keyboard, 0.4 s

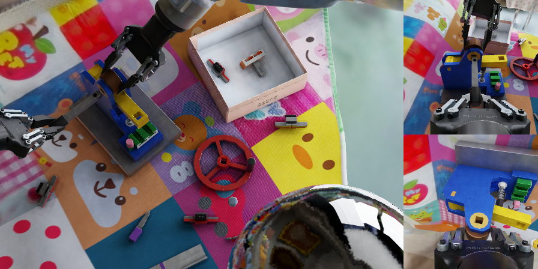R -169 928 499, -65 68 -34, 65 26 -72, 45. L -266 932 411, 53 70 47, 67 0 -75, 20. Camera 1113, 0 92 39, 100 0 0

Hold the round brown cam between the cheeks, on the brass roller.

R> x45 L> d5 w5 x20
